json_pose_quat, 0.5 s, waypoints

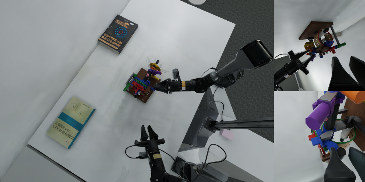R 335 -12 128, 85 44 -29, -34 3 -94, 28. L 281 217 177, 61 -65 -47, 80 49 36, 27. Camera 321 237 876, 13 -22 -97, -87 -49 0
{"right": {"position": [0.335, -0.012, 0.128], "rotation": [0.534, -0.646, 0.479, -0.262], "gripper": 0.028}, "left": {"position": [0.281, 0.217, 0.177], "rotation": [0.506, 0.496, 0.698, -0.102], "gripper": 0.027}}

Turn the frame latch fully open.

{"right": {"position": [0.323, -0.017, 0.135], "rotation": [0.537, -0.644, 0.477, -0.264], "gripper": 0.029}, "left": {"position": [0.281, 0.218, 0.177], "gripper": 0.026}}
